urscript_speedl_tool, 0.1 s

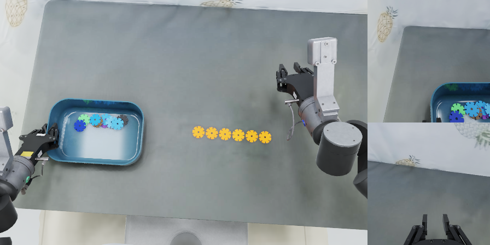R 237 701 305, -8 59 80, 100 0 10, 26. L -339 803 192, 10 67 74, 100 -8 -6, 17. Camera 854, -1 97 25, 100 1 0

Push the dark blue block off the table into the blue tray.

speedl(in_tool([0.000, 0.000, 0.000, 0.00, 0.00, 0.00]), a=5) # right
rq_move(163) # right
speedl(in_tool([0.019, 0.003, -0.070, 0.00, 0.00, 0.00]), a=5) # left
rq_move(152) # left
